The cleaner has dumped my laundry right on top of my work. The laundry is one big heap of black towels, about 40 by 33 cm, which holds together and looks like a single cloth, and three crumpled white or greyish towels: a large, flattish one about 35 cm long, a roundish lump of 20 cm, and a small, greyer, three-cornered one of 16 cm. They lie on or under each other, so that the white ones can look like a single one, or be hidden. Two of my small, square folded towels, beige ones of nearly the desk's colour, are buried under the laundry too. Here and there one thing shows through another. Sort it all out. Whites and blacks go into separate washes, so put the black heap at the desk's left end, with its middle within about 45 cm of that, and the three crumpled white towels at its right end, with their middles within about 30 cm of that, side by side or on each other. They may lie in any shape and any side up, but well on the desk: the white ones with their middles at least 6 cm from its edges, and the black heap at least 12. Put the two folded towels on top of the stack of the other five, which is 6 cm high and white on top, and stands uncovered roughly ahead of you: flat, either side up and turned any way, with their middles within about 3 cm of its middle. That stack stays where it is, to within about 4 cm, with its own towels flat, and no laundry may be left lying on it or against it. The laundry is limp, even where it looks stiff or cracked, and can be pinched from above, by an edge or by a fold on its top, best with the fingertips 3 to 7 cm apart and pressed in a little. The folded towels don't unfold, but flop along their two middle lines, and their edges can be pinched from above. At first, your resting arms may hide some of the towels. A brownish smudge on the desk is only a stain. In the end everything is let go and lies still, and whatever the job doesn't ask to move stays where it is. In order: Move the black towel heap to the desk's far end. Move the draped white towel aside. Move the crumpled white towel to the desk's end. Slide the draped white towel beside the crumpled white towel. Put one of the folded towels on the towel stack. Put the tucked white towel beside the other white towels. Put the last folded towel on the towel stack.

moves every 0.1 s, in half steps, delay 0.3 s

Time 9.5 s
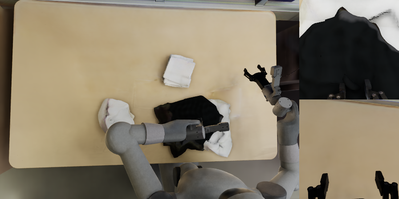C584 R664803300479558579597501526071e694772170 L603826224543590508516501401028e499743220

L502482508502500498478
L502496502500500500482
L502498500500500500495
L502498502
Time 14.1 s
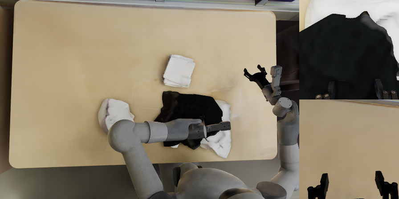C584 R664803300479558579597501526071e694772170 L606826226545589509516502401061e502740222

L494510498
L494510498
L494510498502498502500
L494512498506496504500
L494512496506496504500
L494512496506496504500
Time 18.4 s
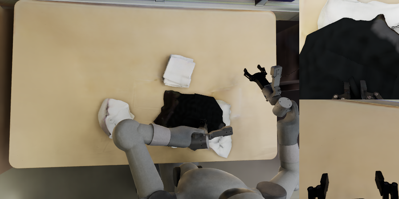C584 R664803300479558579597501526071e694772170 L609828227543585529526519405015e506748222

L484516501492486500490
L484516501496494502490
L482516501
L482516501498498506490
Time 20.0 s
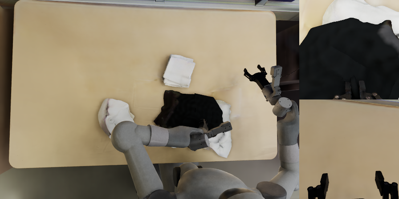C584 R664803300479558579597501526071e694772170 L609828228543586529540511409012e504751220

L498450506502502498490
L504434508502502496490
L505422512498506492490
L507410514497508488490
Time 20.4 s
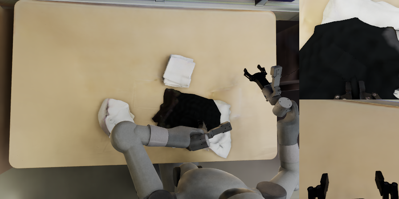C584 R664803300479558579597501526071e694772170 L606825226540587527539510409011e503749220

L505400520497508486490e460464492
L509394523497510484490e461464488
L508390529499508480490
L506386534503506480490
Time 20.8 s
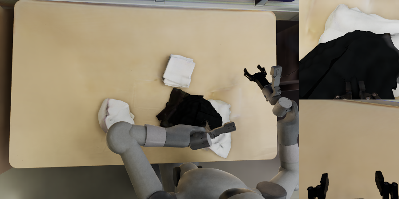C584 R664803300479558579597501526071e694772170 L607810227546586522535505406011e498742220

L504384538507504480490
L506382540509502481490
L501382544509500483490
L497384548509498485490
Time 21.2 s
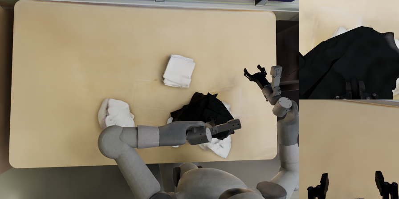C584 R664803300479558579597501526071e694772170 L608790231558580516529499404011e491735218

L487386555509494488490
L481390557507492490490e481444485
L481398557504492492490e485442485
L479406555504492494491
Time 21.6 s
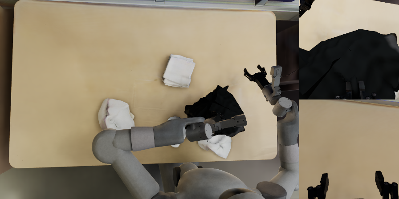C584 R664803300479558579597501526071e694772170 L608768238566573519528499404011e487728215

L484430541504494496492
L490448527504496496492
L495474512e496474492
L500484508e496478492
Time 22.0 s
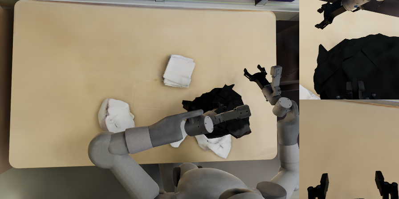C584 R664803300479558579597501526071e694772170 L604751248568570523533499405009e485719213

L498492506
L500492504
L500492502
L500492502
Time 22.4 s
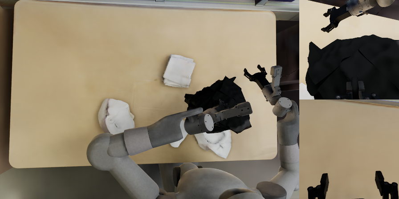C584 R664803300479558579597501526071e694772170 L603747250568569524533500406009e484715212

L500494502
L502496500
hold
hold
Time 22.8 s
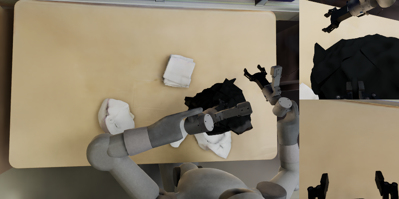C584 R664803300479558579597501526071e694772170 L603746250568569524534500406009e484715212

hold
hold
hold
hold
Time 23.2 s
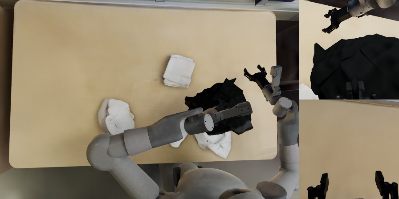C584 R664803300479558579597501526071e694772170 L603746250568569525534500406009e484715212

hold
hold
hold
hold
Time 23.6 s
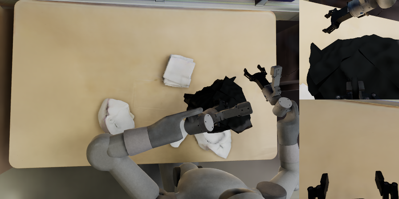C584 R664803300479558579597501526071e694772170 L603746250568569525534500406009e484715212

hold
hold
hold
hold
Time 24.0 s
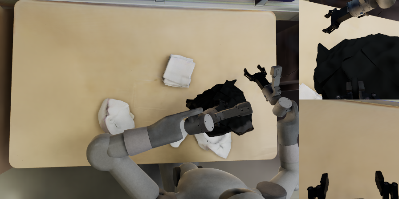C584 R664803300479558579597501526071e694772170 L603746250568569525534500406009e484715212

hold
hold
hold
hold
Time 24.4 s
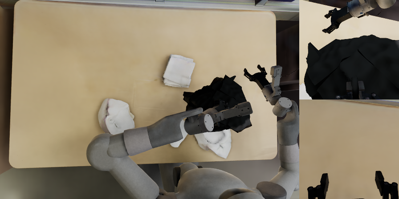C584 R664803300479558579597501526071e694772170 L603746250568569525534500406009e484715212

hold
hold
hold
hold
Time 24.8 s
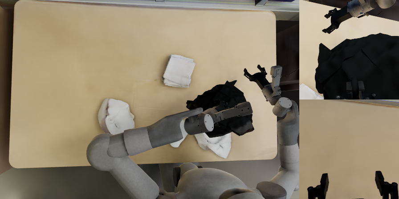C584 R664803300479558579597501526071e694772170 L603746250568569525534500406009e484715212

hold
hold
hold
hold
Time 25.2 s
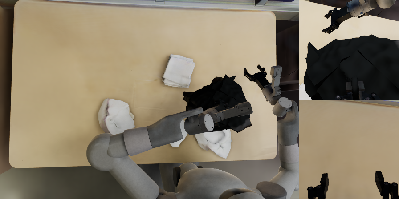C584 R664803300479558579597501526071e694772170 L603746250568569525534500406009e484715212

hold
hold
hold
hold
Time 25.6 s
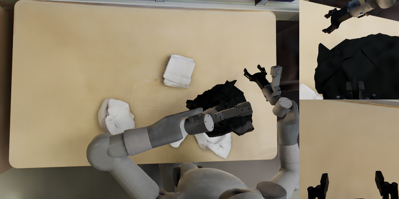C584 R664803300479558579597501526071e694772170 L603746250568569525534500406009e484715212

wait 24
L483498509500496500492
L469496516500490500492
L434490532502482500492
L409488543502476498492e447492447
L387484555502468498492e440494434
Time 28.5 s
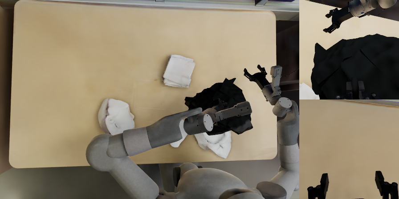C584 R664803300479558579597501526071e694772170 L602746251568569526536500407009e482715210

L378486559500466498492
L374488561500466500492
L370488558500466500492
L369490552500466500492
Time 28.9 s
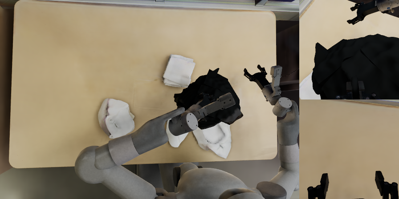C584 R664803300479558579597501526071e694772170 L583743260563567538552501414009e473715201

L367496546500466500492
L363500540500466500492
L362504536500466500492
L362504534498466500492
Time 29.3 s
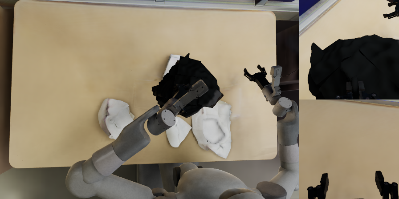C584 R664803300479558579597501526071e694772170 L558740271553567552570500429009e465717189

L362506532498466502492
L360508530498466502492
L362510528498468500492
L360514526498468500492
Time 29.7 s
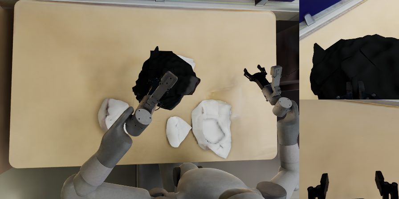C584 R664803300479558579597501526071e694772170 L531740278539567563585500447009e460720177

L362520522496470500492
L363522520496470500492
L363522520496468500492
L365526514496468500492
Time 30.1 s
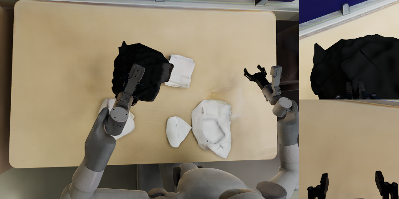C584 R664803300479558579597501526071e694772170 L503741284524567570594501467009e457722170

L365532510496468500492
L368544502496468500492
L370552492494468500492
R497504484494500500485 L371560484494466500492
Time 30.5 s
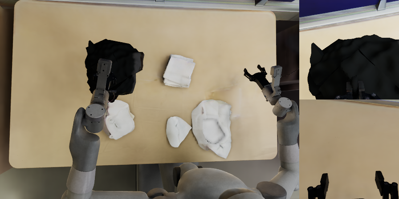C584 R664803300479558579597501526071e694772169 L476745288509569572599500488009e457723167

R494506468490500497485 L373564480494466500492
R488510435484500497490 L377572477492466498492
R481518407476498497500 L377572475492468498492
R477524384470498494500 L384578471492470500492
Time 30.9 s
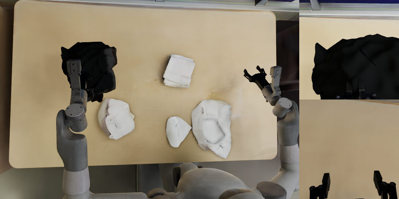C584 R664804298479560577597501526063e694772168 L450754287492570571599500511009e456725164

R476526372468500492500 L388582467494472500492
R472526368466502492500e505498450 L392590464494474498492
R470528368466502494500e527464457 L392592462492474498492
R479532375467504490500 L398590462492476498492
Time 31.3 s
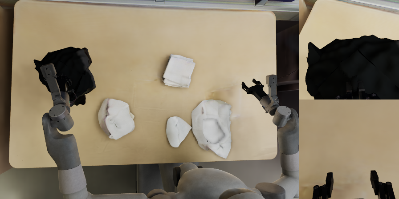C584 R660807278481574565597502525057e696771161 L426768283478573565595499533009e456726163

R483542377467506488500 L406588466494478498492
R478560393467506490500e527456490 L412590459492478500492
R482578403467506490500e532448508 L423592455490480499492
R495586420469506488500 L432582464494482498492
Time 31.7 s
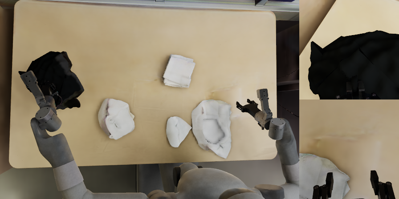C584 R655813252487588545598504521057e699767153 L405783278469574559587498549009e457727166

R490584435473506490500 L434578464494482500492
R488562459482504495500e503498522 L440572464494484500492e512536535
R487540475488502499500e509484525 L444568465494486500492e514542537
R504514492 L460554472496488500492
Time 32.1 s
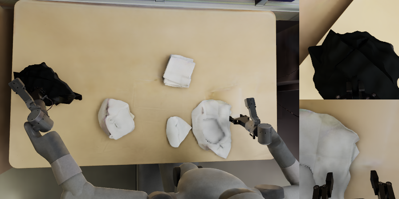C584 R652829233496597524599500515057e702762153 L390799271462576553580498560009e458730173

L471538478496492502492
R500498504 L487516487498496500540
Re515470517 L493504490498498500540
Re517464521 L496496492498500500540
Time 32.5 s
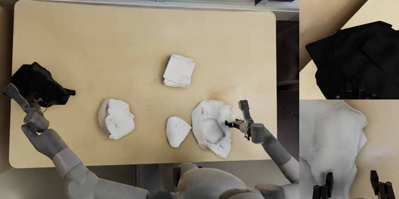C584 R651836228497599516599500514057e703761157 L381809267458577548574499567009e460736179

R510494507 L498494492498500500525
L503490486498500500512
R498502498 L507484482
R498504496 L514466475
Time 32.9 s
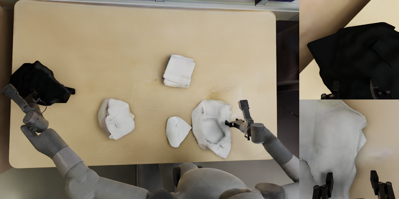C584 R651836228498599516599500514057e704758159 L380810266457577548574499568052e461736180

Re511474513 L522454469
Re511474515 L524446467
R504496504 L528446468
L522460475
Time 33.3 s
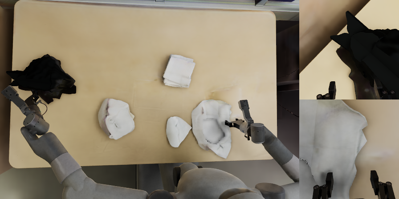C584 R650837228497599516599501513057e704757159 L382804263457577547574500568059e458733173

L513474481
L507490490
L500498494
L500504494
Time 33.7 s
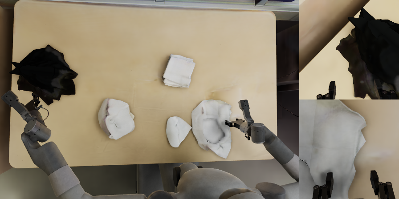C584 R651836228498599517599500514057e705755161 L386795258457577547574499568059e456728162

L500504494
L498504494
L498504496
L498504496
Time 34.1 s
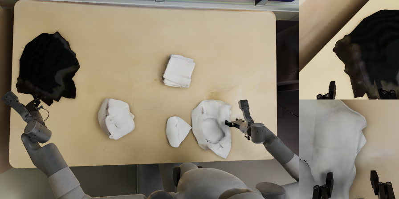C584 R651836228498599517599500513057e706754161 L387794258457577548574499568059e456728160

L500502498
hold
R502506500500504500500
R504512500500508500500
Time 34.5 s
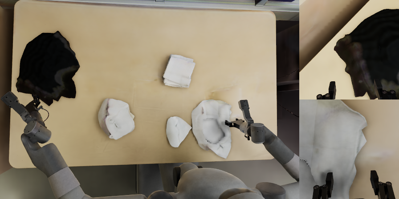C584 R651836228498599516599500513057e706754161 L387794257457577547574499568059e456728160

R506516498500508500500
R506518496500508500500
R504518494498508500500
R502512496
R500512496e502498504
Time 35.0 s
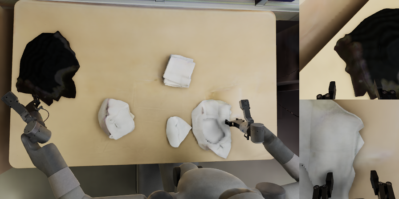C584 R651838229498598518600500509057e705755161 L387794257457577547574499568059e456728160

R500516498e502498504
R504516502
R502516502
R500516500
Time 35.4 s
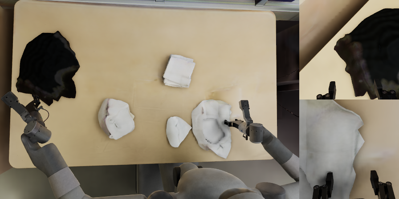C584 R651841228498599516600501506057e705755161 L387794257457577547574499568059e456728160

R500516498
R500500500
R500500500500500500500
hold
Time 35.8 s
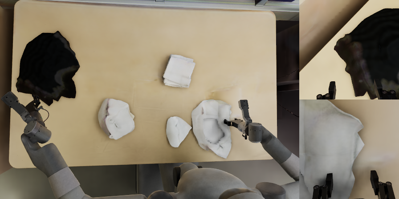C584 R651843229498598517600501506057e705756161 L387794257457577547574499568059e456728160

hold
R502506498
R502512498
R502512498500500500460
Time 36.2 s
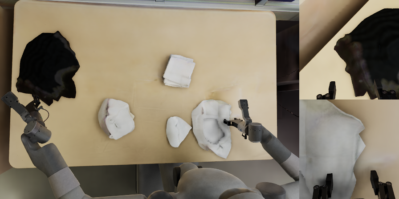C584 R651843229498598518600501507057e705756161 L387794257457577547574499568059e456728160

R502512496498500500460
R512512497498502496460
R518510493498502494470
R516510493498502494474
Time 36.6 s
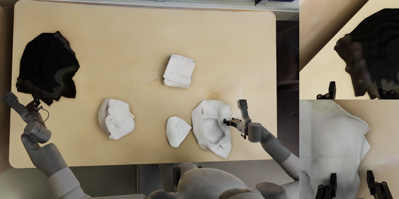C584 R649843230495598518600503508038e705756161 L387794257457577547574499568059e456728160

R513508489498502496481
R505504490498502500491
R500500496498500500491
R500500500500500500491
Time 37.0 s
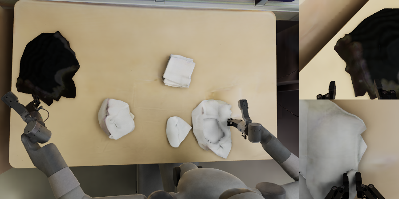C584 R651843229498598518600501507010e705756161 L387794257457577547574499568059e456728160

hold
hold
hold
hold
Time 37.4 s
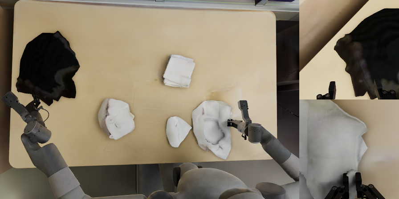C584 R651843228498598518600501507010e705756161 L387794257457577547574499568059e456728160

R500486508502500500491
R499470516504498500491
R496432536512496501491
R493404552518496503491
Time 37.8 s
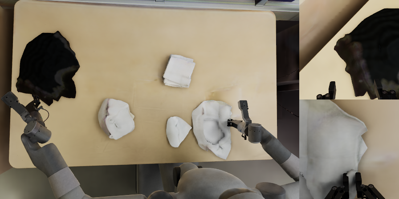C584 R651843228498598518600501506010e705755161 L387794257457577547574499568059e456728160

R492384564522494503491
R492376568522494503491
R492370572524494503491
R492368574526494504491
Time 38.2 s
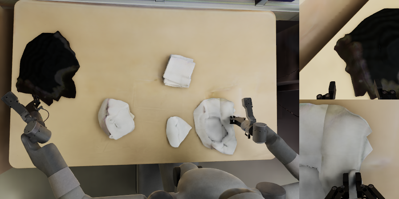C584 R649829235495597525600503509010e707751162 L387794257457577547574499568059e456728160

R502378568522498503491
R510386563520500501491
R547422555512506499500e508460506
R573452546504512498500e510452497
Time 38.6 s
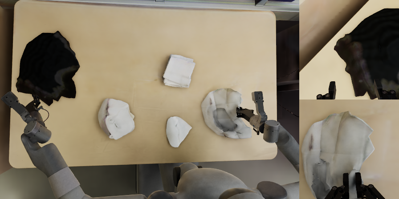C584 R647805248491592538599505513005e708745164 L387794257457577547574499568059e456728160

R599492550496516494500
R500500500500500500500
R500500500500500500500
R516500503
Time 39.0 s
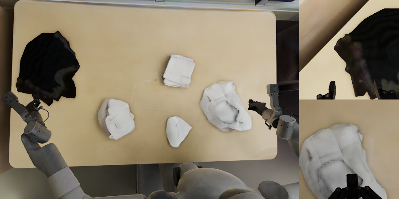C584 R658792258494590543600503508000e709740165 L387794257457577547574499568059e456728160

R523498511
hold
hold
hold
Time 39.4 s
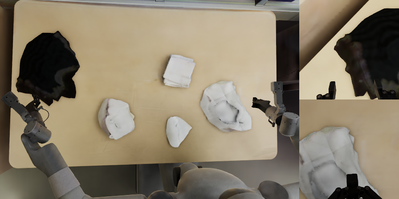C584 R661792259495590543600502507000e709739166 L387794257457577547574499568059e456728160

R504514496498494500540 L518504495498502498500
R508532492494490498540 L535506492496506498500
R521568481486480493540 L571512482492510496500
R524596473482470493528 L600518474490514493500
R528622464476466495515e498512498 L622522469488518491500
R530632460474462494507e496516508 L630524464486520491500
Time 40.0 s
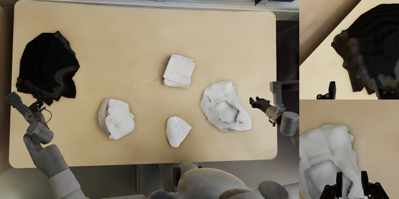C584 R662796259494591541599500513035e709739165 L392795256460579547575500566059e456727157

R532618464476464493500 L636526464486520491500
R528610468478466493500 L634530462488518491500
R518584475484476495500 L632534462488518493500
R509552488490486497500 L631536460488518495500
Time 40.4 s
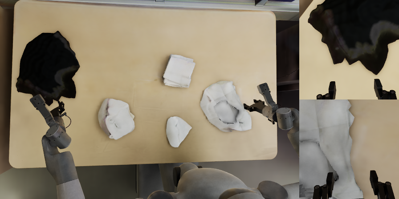C584 R668818253491596526593498538056e709742165 L417799249470585544583500556059e456724147

R502522498496492500500 L633536460488518495500e505478486
R498506502e502488508 L631538460490518493500e502478494
Re504484506 L627544457486516497500
R506494506 L625548457484512501500
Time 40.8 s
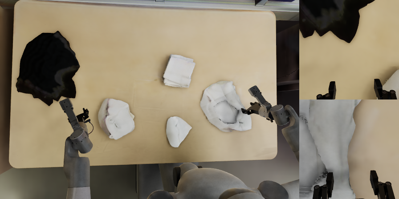C584 R672833248491599515586500552056e708745168 L444806242479589540589501545059e458722141

R502496504 L618556463480508505500
L606560464477504509500
L578548477484502507500
L555536485488500503500
